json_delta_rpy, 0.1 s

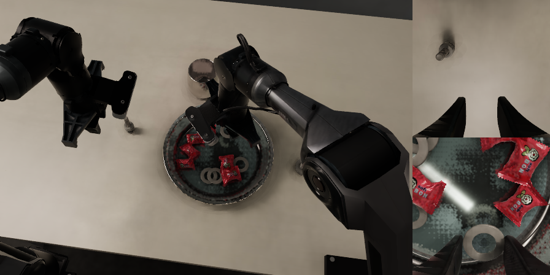R 340 -23 39, 1 0 -100, 76 65 1, 35. L 274 228 132, -1 0 -100, -100 4 1, 27. Camera -13 -19 741, 42 6 -91, 13 -99 0

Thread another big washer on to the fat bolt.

{"right": {"position": {"x": -4.5, "y": -9.9, "z": 9.5}, "rotation": {"roll": -0.7, "pitch": -0.9, "yaw": -0.7}, "grip": 0.29}}
